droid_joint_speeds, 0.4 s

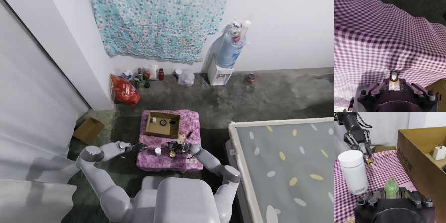R joints -25 60 -50 59 36 13 -29, 467 36 37, 23 83 -50, 97 -26 0, 30. L joints -2 -44 100 -67 117 23 -21, 439 198 14, 26 -66 -71, 93 37 0, 19. Camera 78 26 1446, 46 1 -89, 7 -100 2

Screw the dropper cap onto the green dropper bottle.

[0.00, 0.00, 0.00, 0.00, 0.00, 0.00, 0.00, 0.72, -0.11, 0.09, -0.04, -0.17, -0.22, -0.24, -0.13, 0.93]
